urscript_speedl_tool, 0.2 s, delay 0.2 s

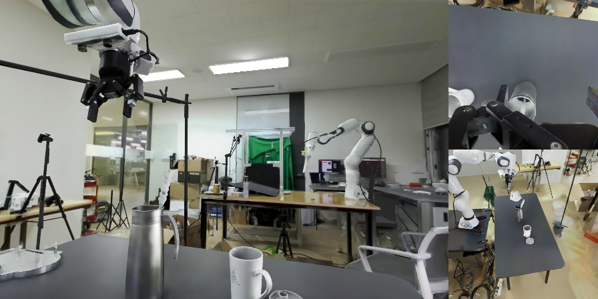R -269 -105 498, 4 97 -25, -98 9 19, 88. Camera 344, 0 -8 100, 100 -1 0

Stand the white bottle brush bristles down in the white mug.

speedl(in_tool([-0.126, -0.054, 0.010, -0.14, 0.04, 0.14]), a=5)
rq_move(0)
